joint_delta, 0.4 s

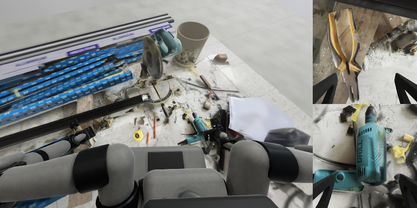R joints -33 85 -84 -111 62 -5 12, 295 -308 137, 56 17 -81, 30 -95 0, 87. L joints -35 89 -77 -98 109 -1 18, 273 498 151, 38 25 -89, 55 -84 -1, 77. Camera 57 79 946, 48 -4 -88, -2 -100 3

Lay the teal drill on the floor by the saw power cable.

R500500500500500500500501 L475522487466449546478513
